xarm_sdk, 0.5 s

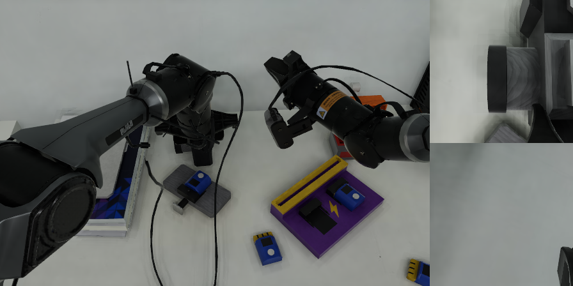R 532 -54 201, 83 56 -1, -21 32 92, 0. L 486 79 71, 38 -1 -93, 5 -100 3, 38. Camera 6 29 581, 67 3 -74, 0 -100 -4
right.set_servo_cartesian([531.6, -54.4, 201.3, 90.5, 22.6, 124.2])
right.set_gripper_position(0)
left.set_servo_cartesian([486.3, 79.0, 70.9, 177.9, -22.0, 3.6])
left.set_gripper_position(324)

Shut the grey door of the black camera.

right.set_servo_cartesian([531.7, -54.4, 201.5, 90.5, 22.6, 124.2])
left.set_servo_cartesian([494.8, 81.1, 62.9, 179.6, -24.9, 1.2])
left.set_gripper_position(190)
